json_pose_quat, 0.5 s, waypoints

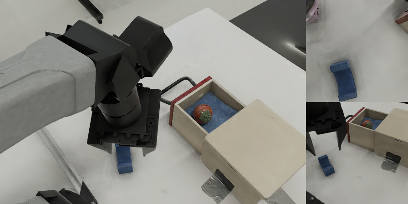R 169 51 114, 19 18 -96, 74 -67 2, 58. Camera 65 -168 585, 35 47 -81, 81 -59 0
{"arm": {"position": [0.169, 0.051, 0.114], "rotation": [0.046, -0.905, -0.404, -0.127], "gripper": 0.058}}

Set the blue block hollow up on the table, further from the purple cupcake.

{"arm": {"position": [0.142, 0.045, 0.098], "rotation": [0.037, -0.901, -0.426, -0.072], "gripper": 0.059}}
